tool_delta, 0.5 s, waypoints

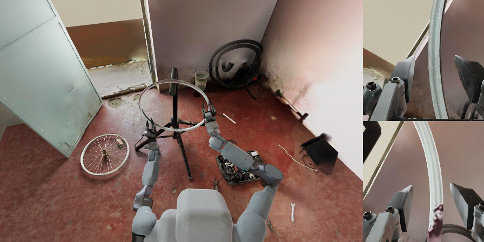R 181 772 806, -18 -42 89, 89 -46 -3, 45. L -260 1026 833, -19 -40 90, 85 -53 -5, 45. Camera 1533, 1 78 63, 100 -1 0

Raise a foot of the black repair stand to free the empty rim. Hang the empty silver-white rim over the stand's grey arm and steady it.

R575522453500500500535 L572525451499500500536
